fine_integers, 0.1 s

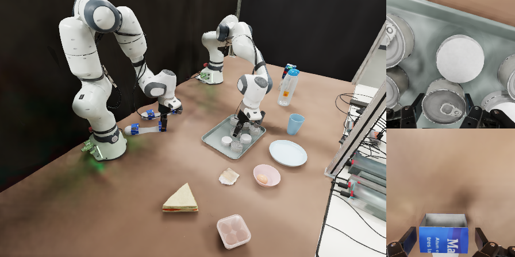R 84 -228 21, -14 -14 -98, 73 -69 0, 88. L 476 -12 25, -20 -2 -98, 15 -99 -1, 64. Camera 807 -897 801, -46 62 -64, 81 59 0
8353,-22819,2091,28017,12076,-2800,8754,47630,-1166,2488,31093,2304,-3200,6414

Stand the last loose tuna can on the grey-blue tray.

8333,-22600,1999,28020,12077,-2804,8717,47849,-1393,2584,31100,2160,-3155,2453
